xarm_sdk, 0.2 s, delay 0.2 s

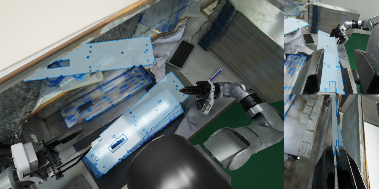R 190 -219 182, 57 82 8, -32 14 94, 2. L 215 113 348, -9 -99 -12, -99 7 13, 40. Camera 118 19 718, 26 -20 -94, -62 -79 0
right.set_servo_cartesian([189.7, -219.1, 181.6, 85.2, 20.0, 143.4])
right.set_gripper_position(20)
left.set_servo_cartesian([214.9, 113.4, 348.3, 131.0, -79.8, -45.8])
left.set_gripper_position(419)

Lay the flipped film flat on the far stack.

right.set_servo_cartesian([206.3, -190.6, 238.2, 76.4, 36.8, 145.4])
right.set_gripper_position(0)
left.set_servo_cartesian([214.7, 113.4, 348.2, 131.0, -79.7, -45.8])
left.set_gripper_position(407)
